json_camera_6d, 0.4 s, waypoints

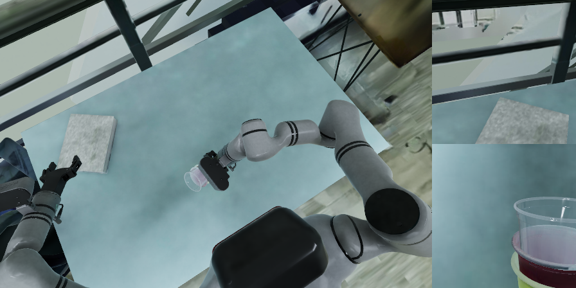R -12 77 795, -31 28 91, -63 -78 3, 57. L -449 59 670, -23 -57 79, 96 -28 7, 64. Camera 855, 0 -28 -96
{"right": {"position": [-0.012, 0.077, 0.795], "rotation": [-0.716, 0.557, -0.421, -0.625, -0.780, 0.030], "gripper": 0.057}, "left": {"position": [-0.449, 0.059, 0.670], "rotation": [-0.180, -0.772, -0.609, 0.957, -0.280, 0.072], "gripper": 0.064}}

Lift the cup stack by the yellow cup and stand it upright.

{"right": {"position": [-0.007, 0.079, 0.799], "rotation": [-0.755, 0.335, -0.564, -0.419, -0.908, 0.020], "gripper": 0.053}, "left": {"position": [-0.435, 0.059, 0.670], "rotation": [-0.171, -0.791, -0.588, 0.963, -0.260, 0.069], "gripper": 0.025}}
